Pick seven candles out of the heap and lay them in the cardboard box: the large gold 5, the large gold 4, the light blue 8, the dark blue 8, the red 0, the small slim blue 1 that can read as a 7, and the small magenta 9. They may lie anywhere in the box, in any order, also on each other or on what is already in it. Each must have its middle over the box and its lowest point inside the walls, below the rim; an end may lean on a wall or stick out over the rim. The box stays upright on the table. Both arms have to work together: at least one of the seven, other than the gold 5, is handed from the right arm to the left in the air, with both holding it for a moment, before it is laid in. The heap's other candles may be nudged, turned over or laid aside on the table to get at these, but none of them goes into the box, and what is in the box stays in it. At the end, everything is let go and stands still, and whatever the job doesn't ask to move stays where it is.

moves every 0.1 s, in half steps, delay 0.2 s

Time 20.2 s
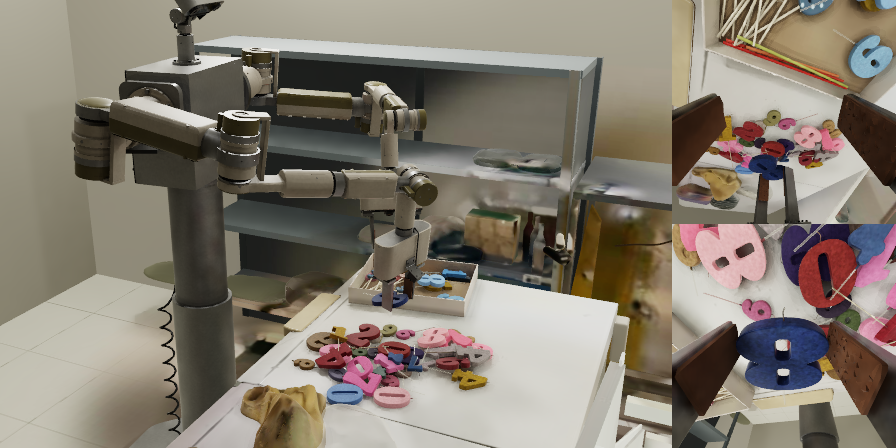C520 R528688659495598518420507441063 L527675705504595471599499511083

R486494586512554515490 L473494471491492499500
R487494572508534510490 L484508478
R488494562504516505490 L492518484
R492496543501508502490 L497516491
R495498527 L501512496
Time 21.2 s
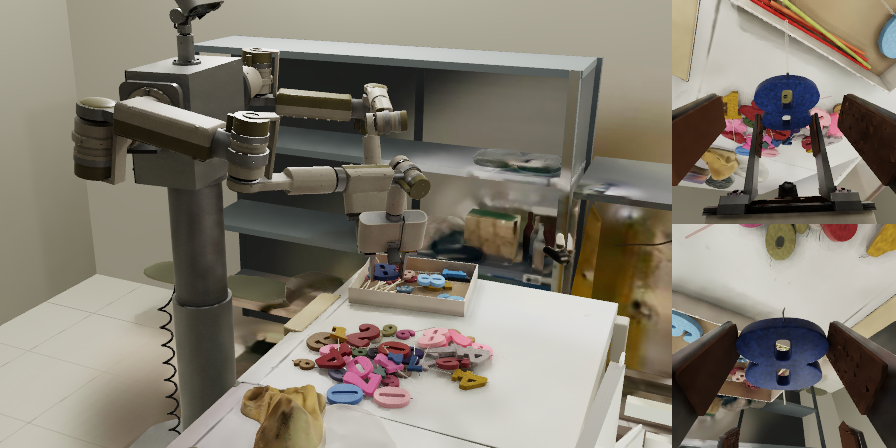C520 R524686684494595530401499483063 L521675697507593464599499517083

L502516495
L506530492502498506500
L508542487505498507500
L507538489
L500532489
L499522492
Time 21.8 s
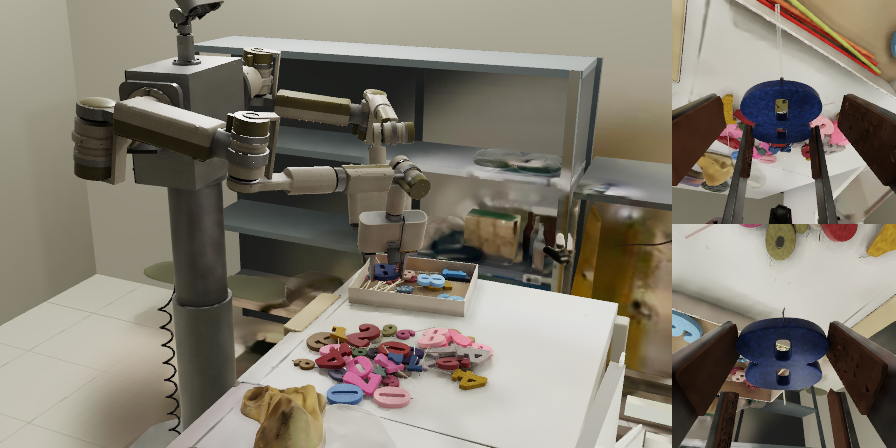C520 R524686684494595530401499483063 L523682695504594465598502518083

L499512496
L499504498
hold
hold
hold
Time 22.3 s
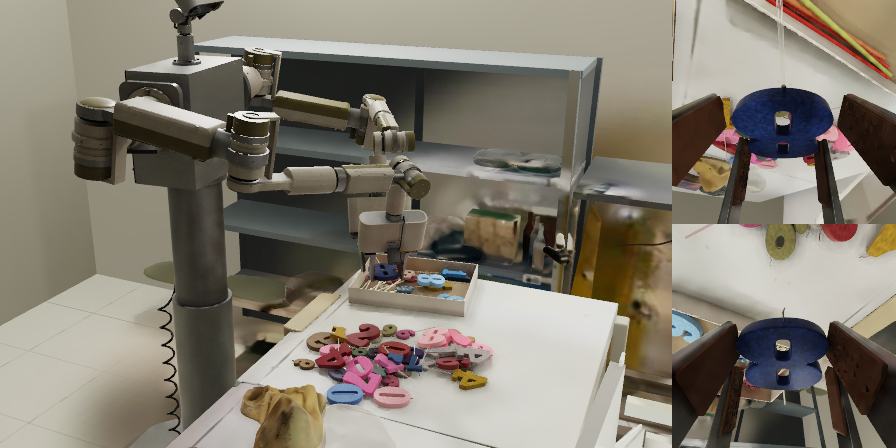C520 R524686684494595530402499483063 L523686694504594466598503518083

L502500499501500502475
L502500499501500502475
L500500500500500500492
L500500500500500500492
L500500500500500500492
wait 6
R500500500500500500514
R500500500500500500513
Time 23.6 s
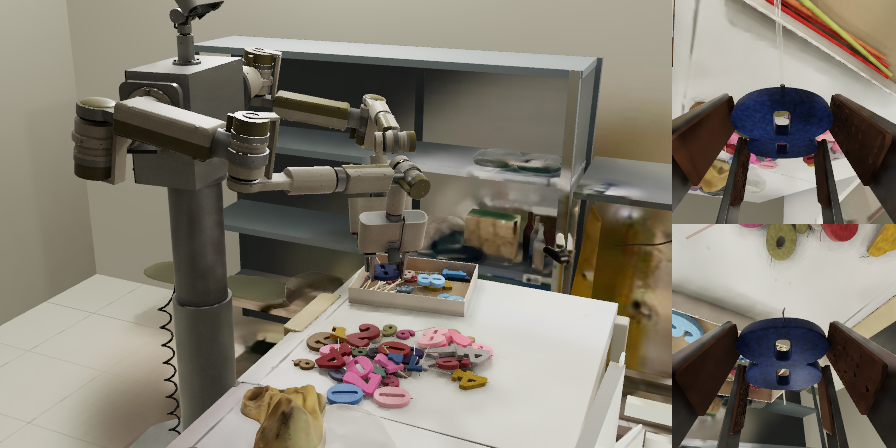C520 R524686684494595530401499483063 L523686694503594466598503518066

hold
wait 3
R499494498 L500502500
R501486496 L501502502
R504480482 L514504514500486500490
R506478470497498499500 L528508526500472500490
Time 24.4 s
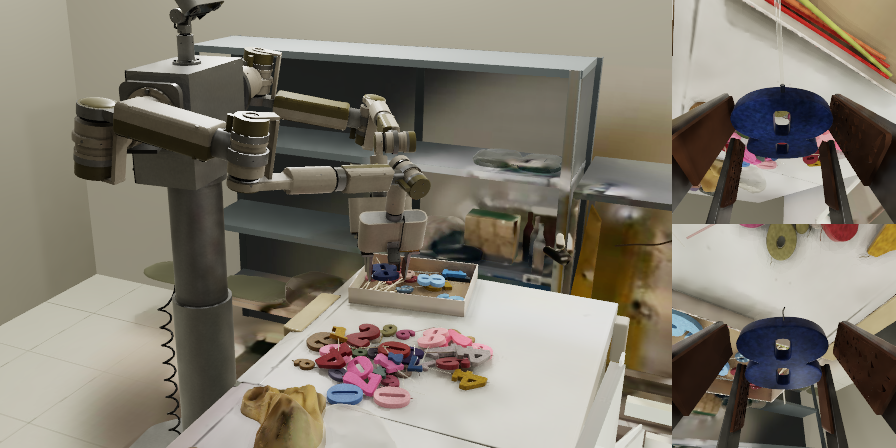C520 R525685684494595530401499483075 L523686694503594466598503518066

R514488444490494497500 L546514547499454498490
R518498426486490496500 L562518563501438497490
R523512409483490495500 L572522572501430497490
R526524398483488495500 L576522577501424497490
R526528393482488496500 L577522579501424497490
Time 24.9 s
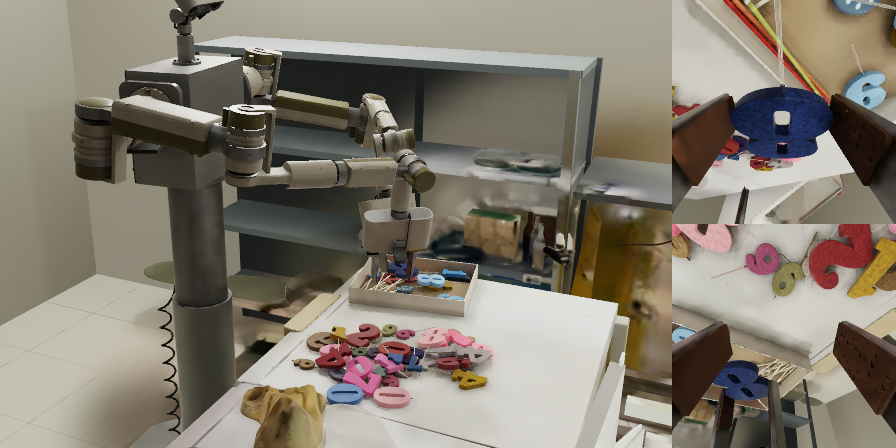C520 R527682670495597522403500477075 L535689705519594471582502558066

R524528394482490496500 L574524578501424496490
R523526397482488496500 L570528573501430496490
R524528394481488494500 L565532564501438497490
R524532405483490495500 L548536547502456499490
R519534410484490497500 L533540529500472500490
